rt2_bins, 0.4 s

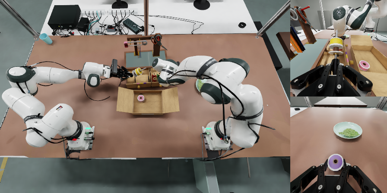R 446 -294 33, 2 -69 -72, -100 -6 3, 57. L 432 134 128, 6 -90 -43, -100 -7 0, 18. Camera -110 8 1027, 37 1 -93, 0 -100 -1

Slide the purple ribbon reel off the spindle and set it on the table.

0 128 128 125 127 129 128 205 128 128 128 128 128 128 254
